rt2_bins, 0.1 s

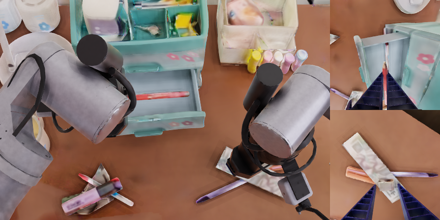R 403 -154 35, 0 0 -100, -39 92 0, 46. L 518 75 146, 42 -10 -90, 91 -3 42, 8. Camera 143 38 859, 43 -5 -90, -11 -99 0

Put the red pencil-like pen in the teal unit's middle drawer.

0 128 128 128 128 128 128 140 131 128 119 129 129 128 255
